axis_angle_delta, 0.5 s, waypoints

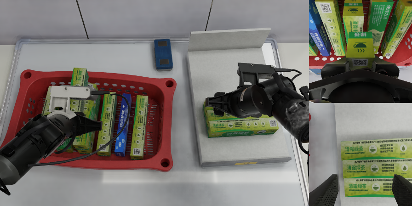R 329 -202 156, 31 11 -94, -4 -99 -13, 65. L 309 196 152, 50 0 -87, 7 100 4, 26. Camera 7 0 868, 43 -1 -90, -3 -100 0

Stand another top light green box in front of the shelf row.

right position: 4.1 11.1 1.5; rotation: 0.41 0.71 0.57 3.8; gripper: 6.5
left position: -1.0 -12.6 -1.5; rotation: 0.34 -0.85 0.40 10.7; gripper: 1.0
